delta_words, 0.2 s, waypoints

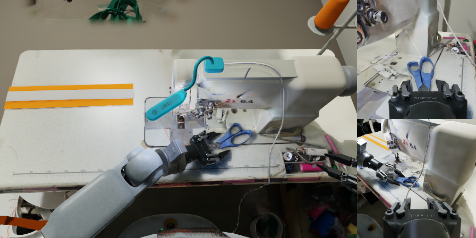R 394 588 162, -56 62 56, 71 0 70, 36. L 182 747 262, 82 41 40, 43 0 -90, 59. Camera 756, 4 91 41, 100 -5 0

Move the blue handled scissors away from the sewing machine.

R right 1 ccw 1 open 1 L right 2 down 2 away 3 tipaway 0 close 4
